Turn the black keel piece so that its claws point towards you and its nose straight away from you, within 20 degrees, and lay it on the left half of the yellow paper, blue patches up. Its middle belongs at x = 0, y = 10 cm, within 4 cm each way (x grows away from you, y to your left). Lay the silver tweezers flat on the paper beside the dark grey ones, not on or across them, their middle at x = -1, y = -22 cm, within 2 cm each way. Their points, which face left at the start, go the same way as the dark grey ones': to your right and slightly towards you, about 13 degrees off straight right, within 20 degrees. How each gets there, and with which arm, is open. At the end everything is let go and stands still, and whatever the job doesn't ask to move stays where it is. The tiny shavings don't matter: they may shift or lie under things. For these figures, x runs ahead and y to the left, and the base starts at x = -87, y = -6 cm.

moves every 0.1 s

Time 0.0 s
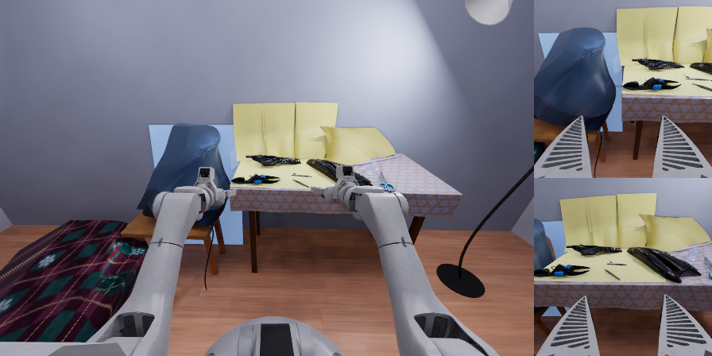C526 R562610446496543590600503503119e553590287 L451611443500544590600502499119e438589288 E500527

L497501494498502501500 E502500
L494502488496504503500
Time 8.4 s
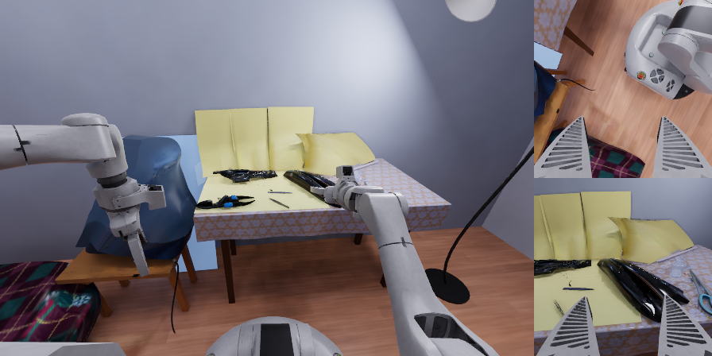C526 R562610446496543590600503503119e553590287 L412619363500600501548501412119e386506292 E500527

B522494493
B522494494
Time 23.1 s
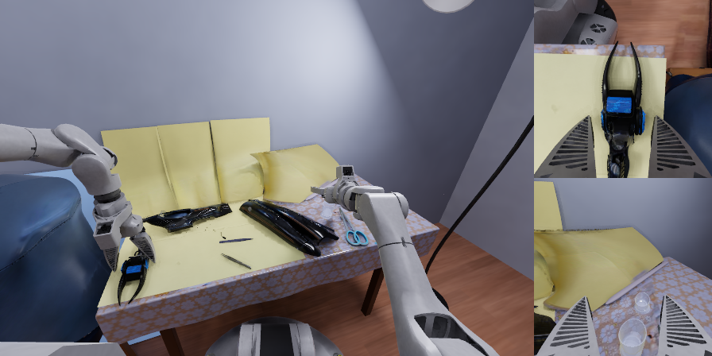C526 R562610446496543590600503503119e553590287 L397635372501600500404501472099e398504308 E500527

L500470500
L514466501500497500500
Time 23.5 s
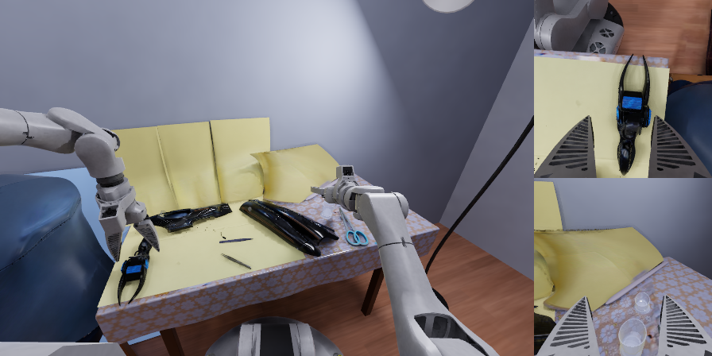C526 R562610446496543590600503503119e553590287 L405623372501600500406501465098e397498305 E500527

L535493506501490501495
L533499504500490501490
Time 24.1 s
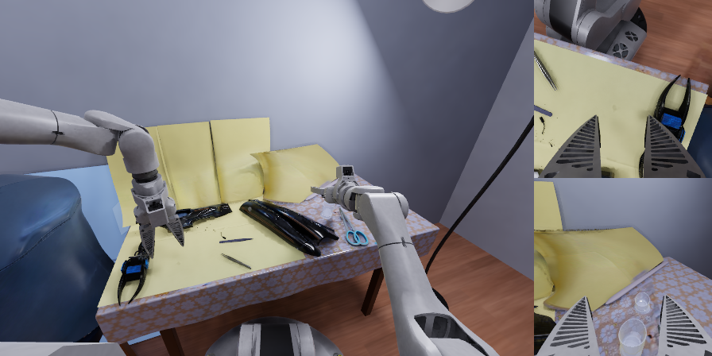C526 R562610446496543590600503503119e553590287 L425622375501600500416501446075e400495308 E500527

L535502503500491500490e516490511
L534502503500491500490e519489513
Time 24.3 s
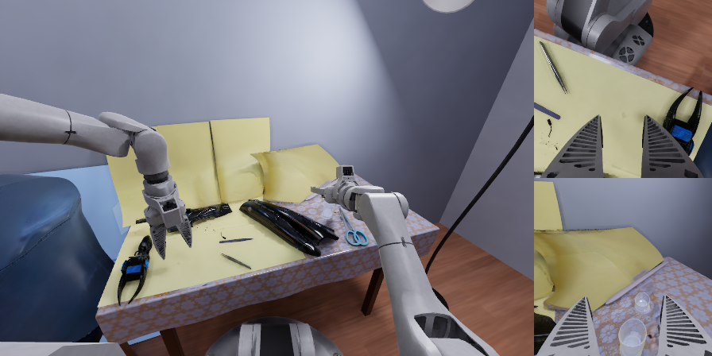C526 R562610446496543590600503503119e553590287 L432623375501600500420501440067e403494310 E500527

L534501506501491501490
L536503505500490501490
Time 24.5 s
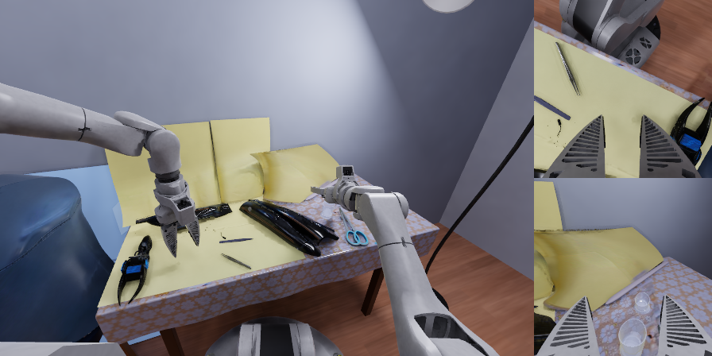C526 R562610446496543590600503503119e553590287 L437623376501600500423501436060e406492311 E500527

L534506503500491500490
L533509501500491500490
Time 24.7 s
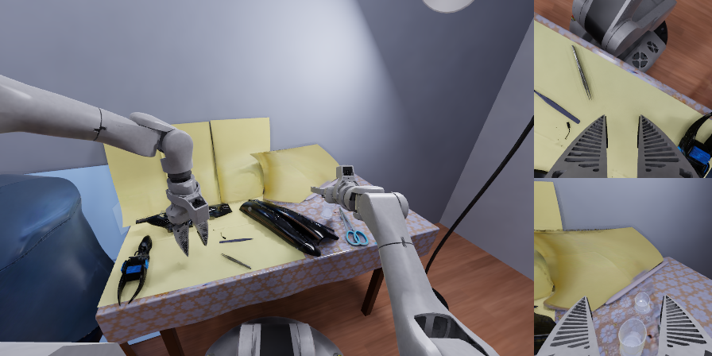C526 R562610446496543590600503503119e553590287 L446624377501600501429501429050e410492315 E500527

L535510501500491500490
L534510502500491501490e526500516
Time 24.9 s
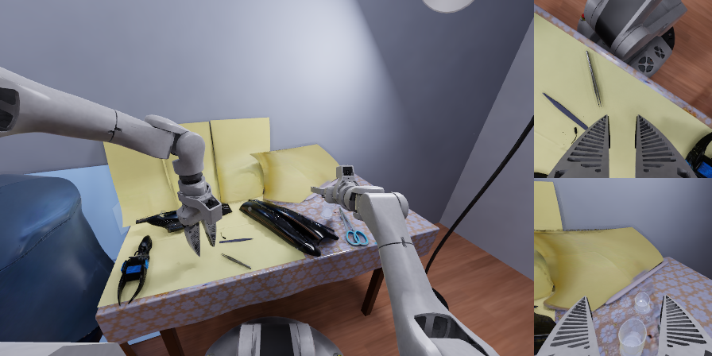C526 R562610446496543590600503503119e553590287 L453625378501600501435501424041e414493317 E500527

L532512501499491501492e528501516
L529511502500492501500
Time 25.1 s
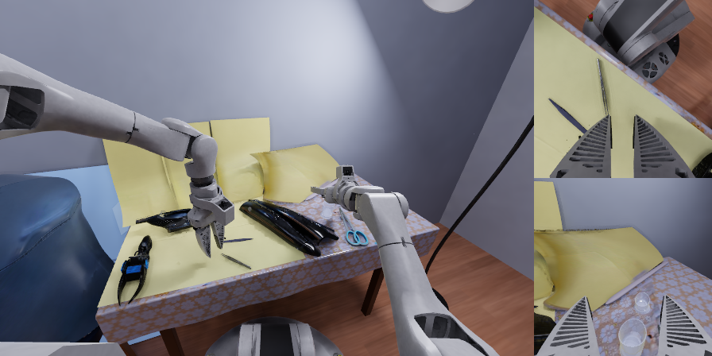C526 R562610446496543590600503503119e553590287 L460627378501600501439501420036e419493320 E500527

L525510503500493500500
L520509501500495500500
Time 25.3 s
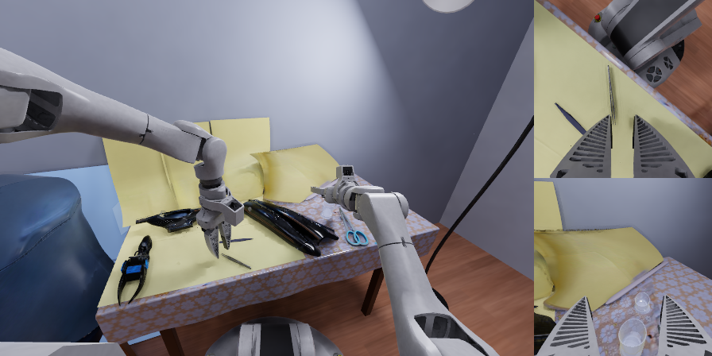C526 R562610446496543590600503503119e553590287 L465629378501600501443501418036e422494322 E500527

L516508501500496501500
L513506501500496501500
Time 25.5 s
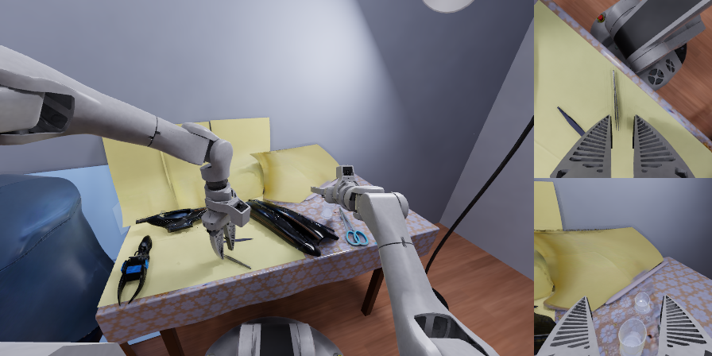C526 R562610446496543590600503503119e553590287 L468630379500600501445501416036e425495323 E500527

L510505501500497500500
L508505500500497500500
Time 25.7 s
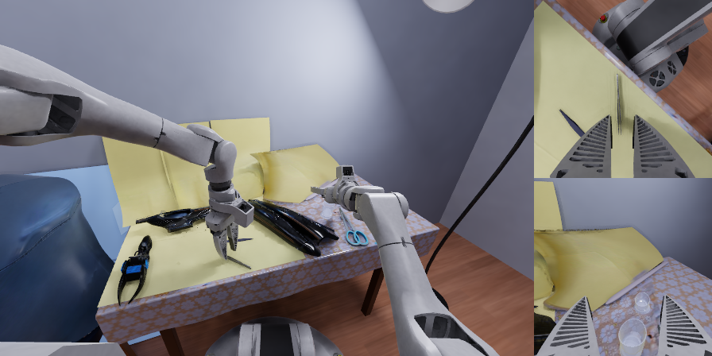C526 R562610446496543590600503503119e553590287 L470631379500600501447501415036e426495324 E500527

L507504500
L507504501500498500500
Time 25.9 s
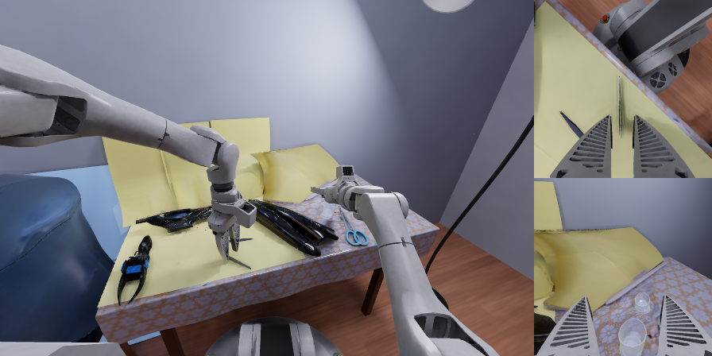C526 R562610446496543590600503503119e553590287 L471631379500600501448501414036e427496325 E500527

L507504501
L506504501500498500500e510499503
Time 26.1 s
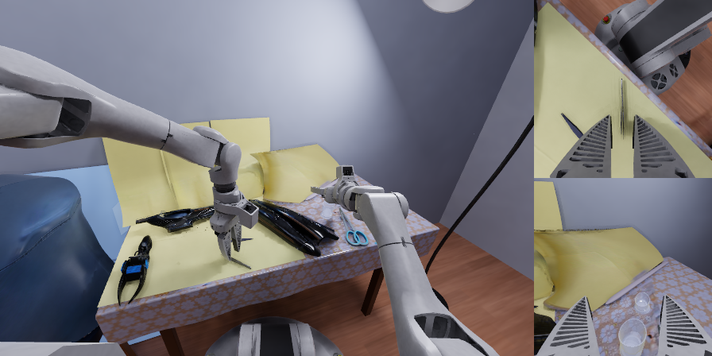C526 R562610446496543590600503503119e553590287 L473632379501600500449501414036e429496325 E500527

L504502501e509498502
L501499502
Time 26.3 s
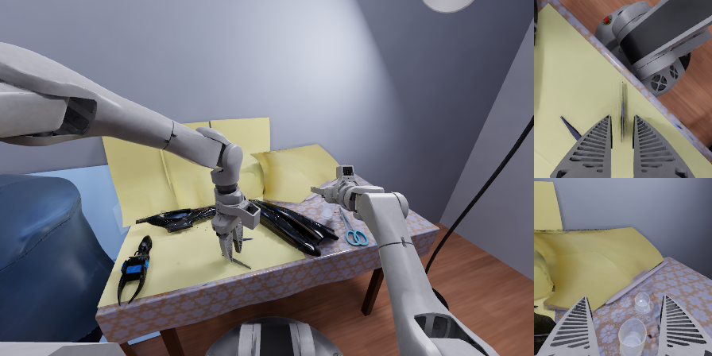C526 R562610446496543590600503503119e553590287 L473633379500600500450500414036e430496326 E500527

L500499502
hold
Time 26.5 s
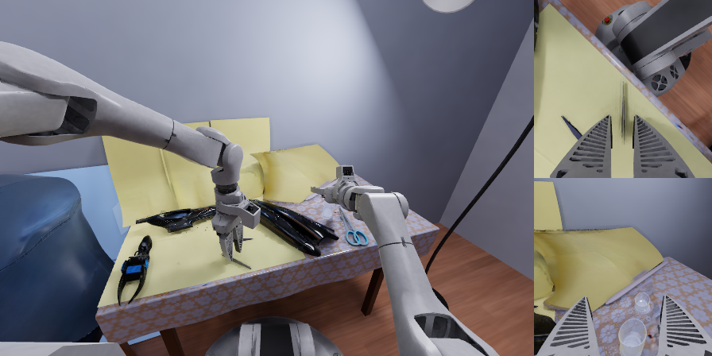C526 R562610446496543590600503503119e553590287 L473633379500600500450501414036e430496326 E500527

hold
L501506499
L502513497
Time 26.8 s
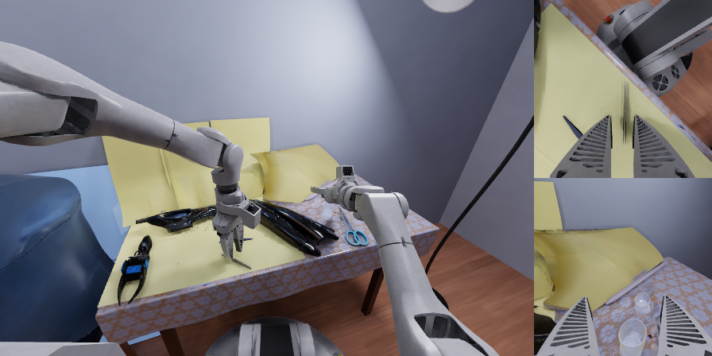C526 R562610446496543590600503503119e553590287 L474633379501600501450501413036e431496326 E500527

L501514496
L499513497
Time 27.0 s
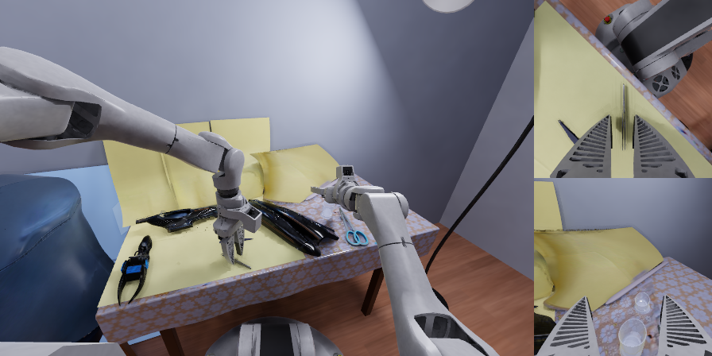C526 R562610446496543590600503503119e553590287 L474636378501600501450501413036e431498326 E500527

L499509499
L499507499
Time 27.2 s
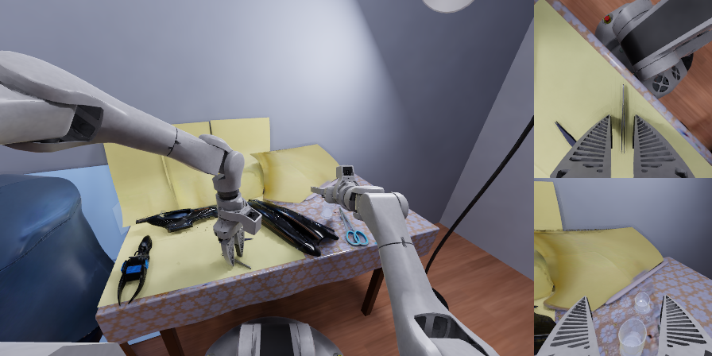C526 R562610446496543590600503503119e553590287 L474637378501600501450501413036e431499327 E500527

L499504500500500500495
L499503500500500500495
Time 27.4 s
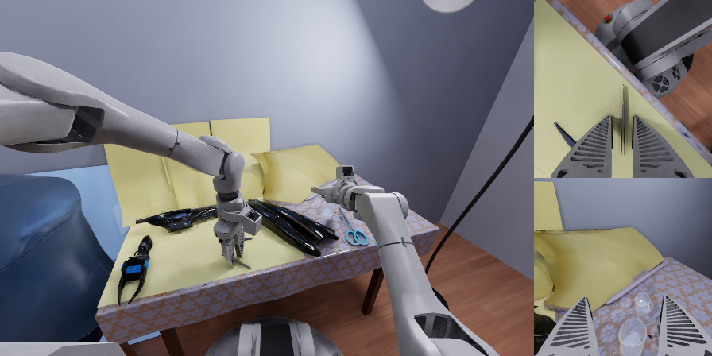C526 R562610446496543590600503503119e553590287 L474638378501600501450501413032e431499327 E500527

L499502500500500500490
L499501500500500500490
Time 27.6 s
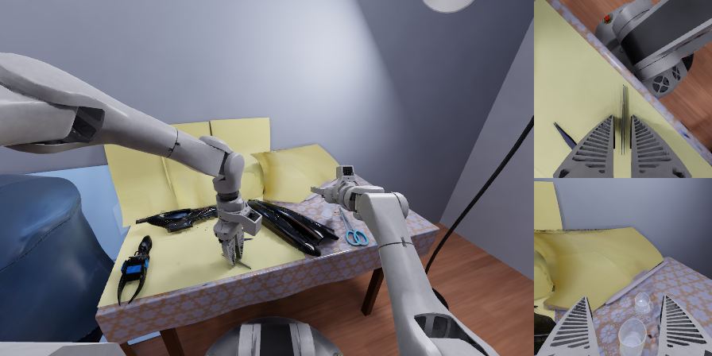C526 R562610446496543590600503503119e553590287 L474638378501600501450501413024e431499327 E500527

L499501500500501500490
L499501500500501500490
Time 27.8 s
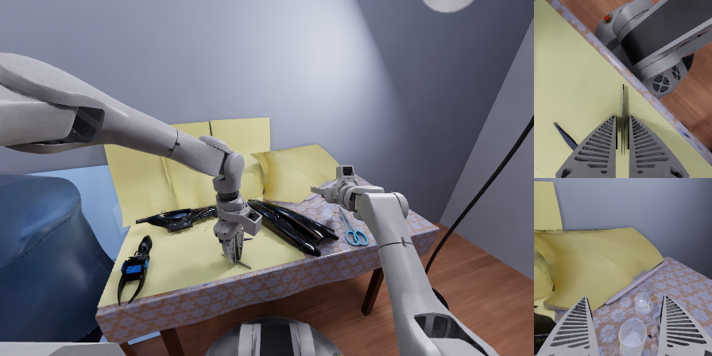C526 R562610446496543590600503503119e553590287 L474638378501600501450501413016e431499327 E500527

L499501500500500500491
L500501499500500500494
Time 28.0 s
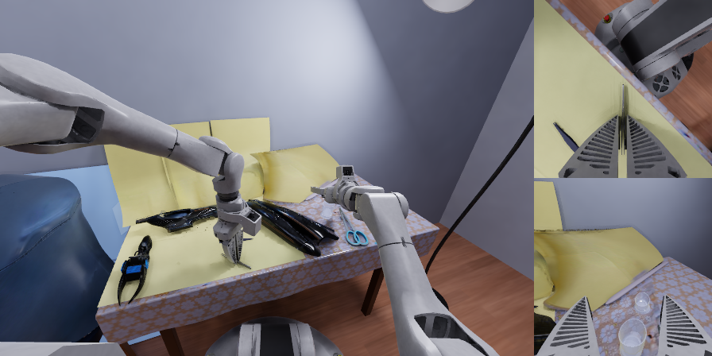C526 R562610446496543590600503503119e553590287 L474638378501600501450501413008e431499327 E500527

L500500500500500500495
L499500500500500500495
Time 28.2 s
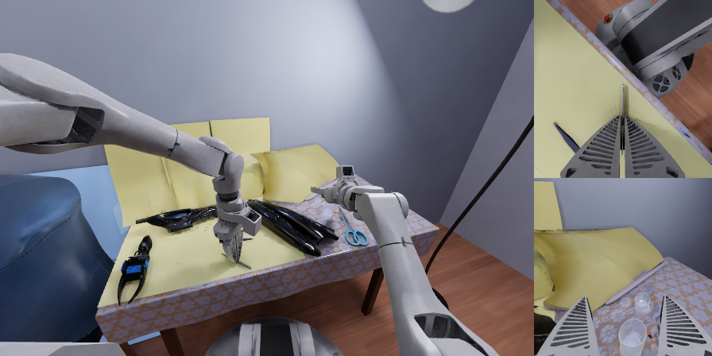C526 R562610446496543590600503503119e553590287 L474638378501600501450501413003e431499327 E500527

hold
hold
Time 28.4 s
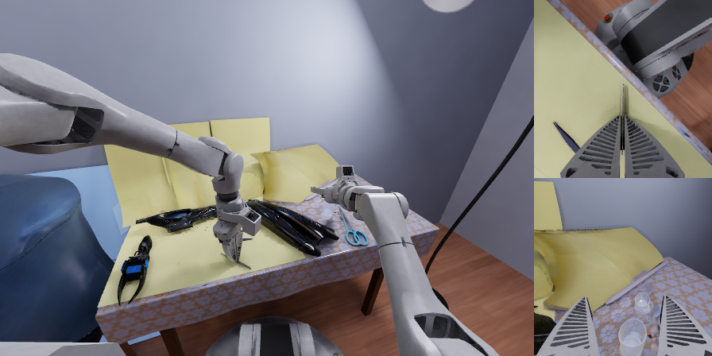C526 R562610446496543590600503503119e553590287 L474638378501600501450501413003e431499327 E500527

hold
L500496500500500500505
L500491499
L501485499
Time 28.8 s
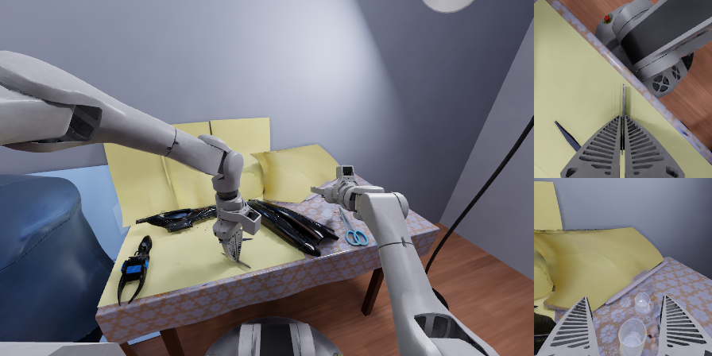C526 R562610446496543590600503503119e553590287 L474637378501600501450501413003e431498326 E500527

L501481500
L501487501
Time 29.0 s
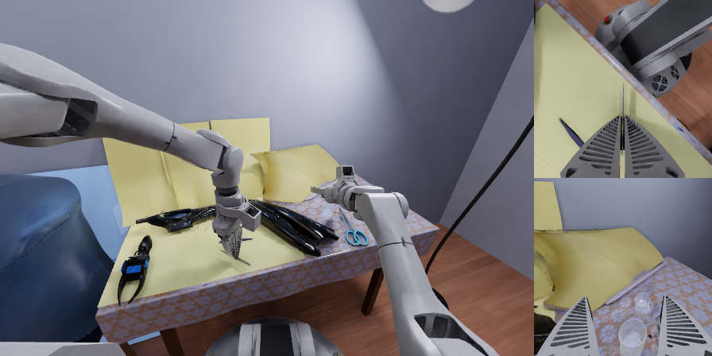C526 R562610446496543590600503503119e553590287 L474634378501600501450501414003e430496326 E500527

L501494501
L500498499
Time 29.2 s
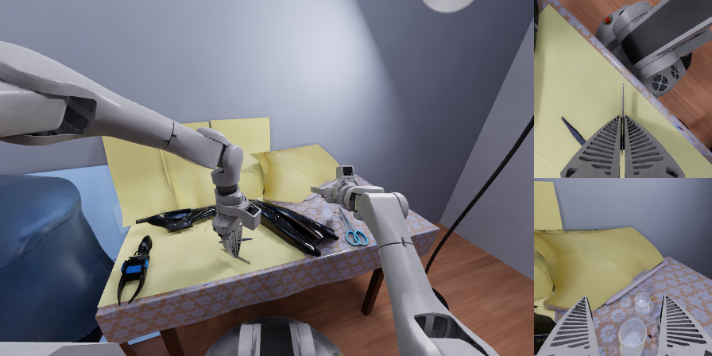C526 R562610446496543590600503503119e553590287 L474633378501600501450501413003e430496325 E500527

hold
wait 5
L500500500500511500500
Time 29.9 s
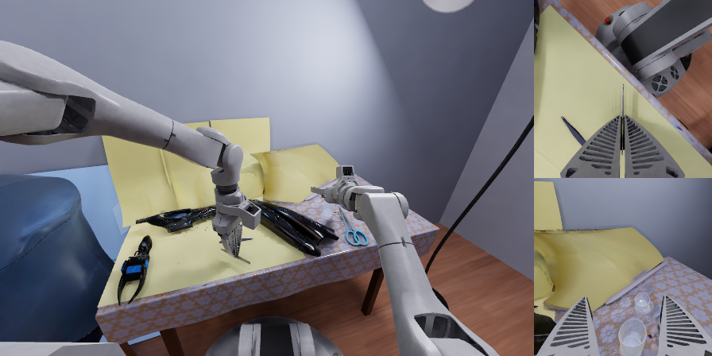C526 R562610446496543590600503503119e553590287 L474633378501600501448501415003e430496325 E500527

L500500500500521500500
L500500500500533500500
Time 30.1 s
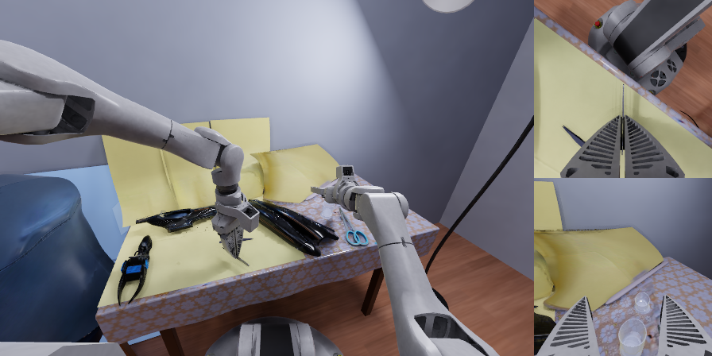C526 R562610446496543590600503503119e553590287 L474633378501600501433501425003e430496325 E500527

L500500500500540500500
L500500499499543500500
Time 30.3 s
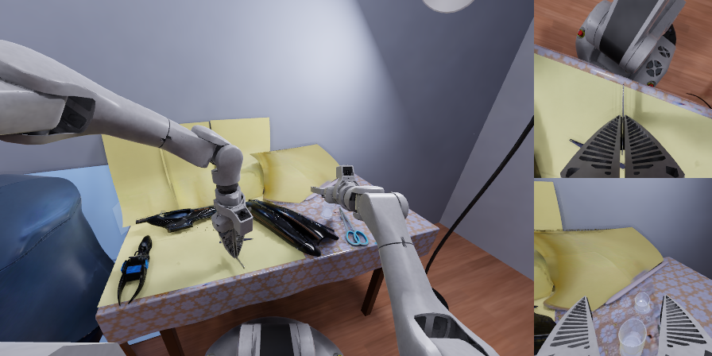C526 R562610446496543590600503503119e553590287 L474632379501600501415501448003e431496326 E500527

L500501499499543500500
L501502497499543500500
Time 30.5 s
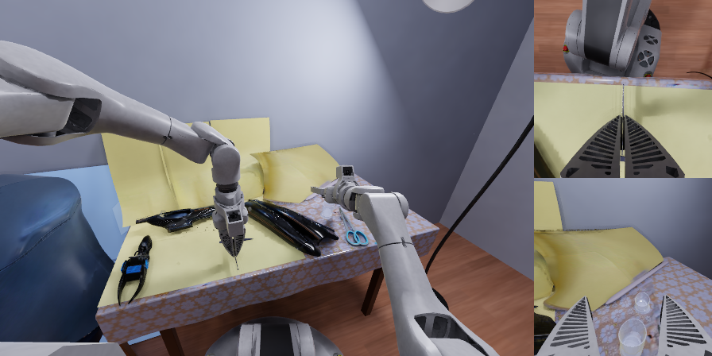C526 R562610446496543590600503503119e553590287 L474632379501600501403501476003e433497326 E500527

L501502496499543500500
L501501496498543500500
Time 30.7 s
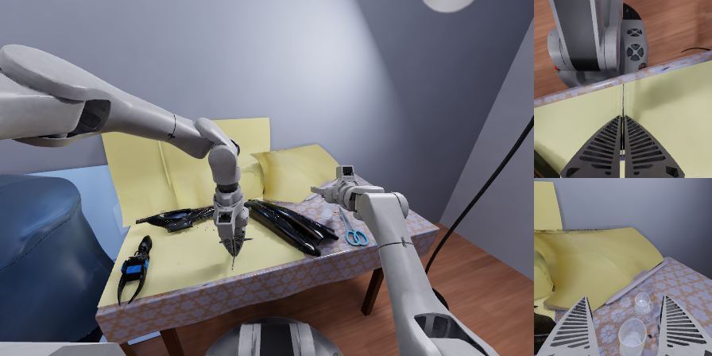C526 R562610446496543590600503503119e553590287 L474632380501600501400501508003e435497327 E500527

L500502495498542501500
L499503493498542501500e506511504
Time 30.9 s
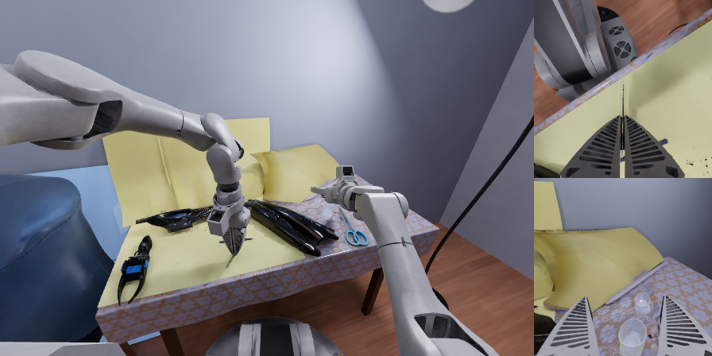C526 R562610446496543590600503503119e553590287 L475632380501600501405501530003e438498328 E500527

L498503492498542501500e500508502
L495505491497539501500
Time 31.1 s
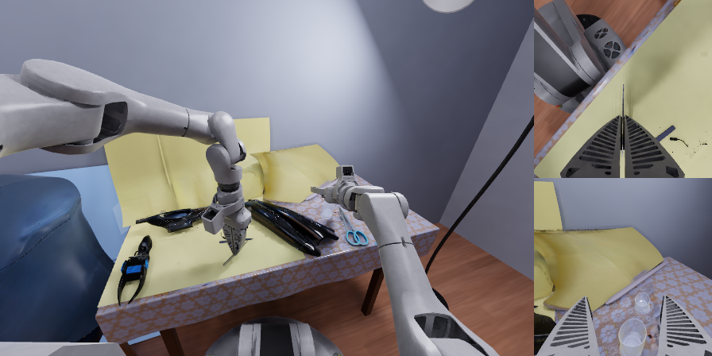C526 R562610446496543590600503503119e553590287 L475632380501600502419500559003e438500328 E500527

L495503491497538501500
L496502493497533501500
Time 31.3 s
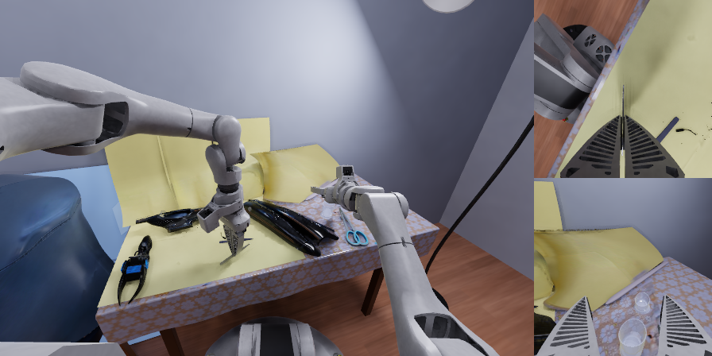C526 R562610446496543590600503503119e553590287 L475633380501600500434501575003e438500328 E500527

L497500496498529501500e511485498
L500499503499525501500e516484498
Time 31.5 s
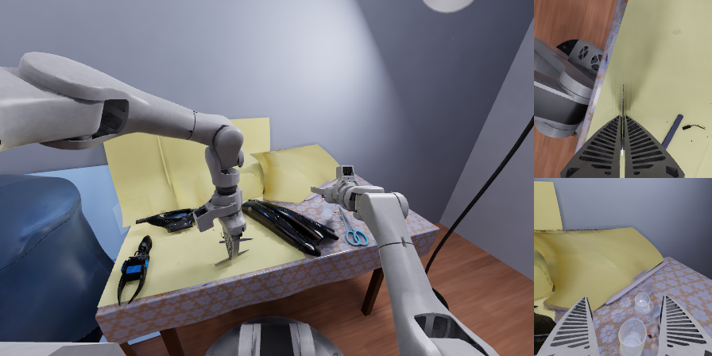C526 R562610446496543590600503503119e553590287 L473634378500600498449502586003e440498328 E500527

L506495514501521500500
L505497518501519500500
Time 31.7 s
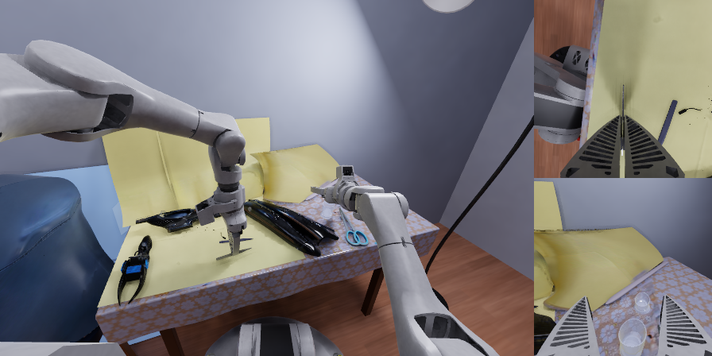C526 R562610446496543590600503503119e553590287 L474633381500600498463501593003e443496328 E500527

L502499521500519500500
L502500525500516500500
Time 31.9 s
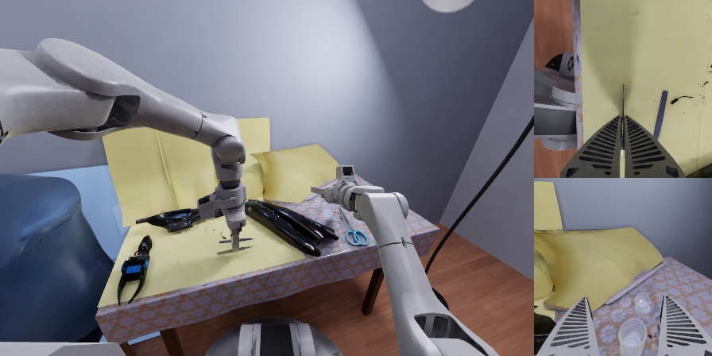C526 R562610446496543590600503503119e553590287 L474633386500600498475501597003e446496328 E500527

L503501524500513500500
L502502519500510500500
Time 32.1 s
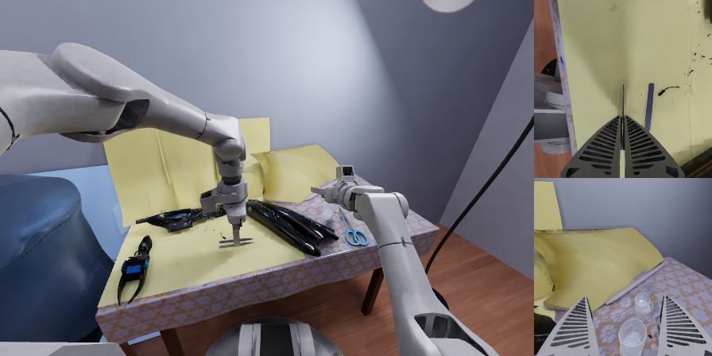C526 R562610446496543590600503503119e553590287 L475632391500600499483501599003e449498329 E500527

L501503515500508500500
L499502508500504500500
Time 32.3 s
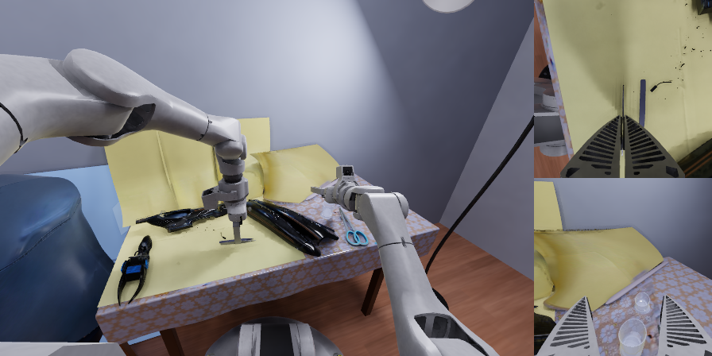C526 R562610446496543590600503503119e553590287 L475633393500600499488501599003e451499329 E500527

L499505504
L498508504500502501500
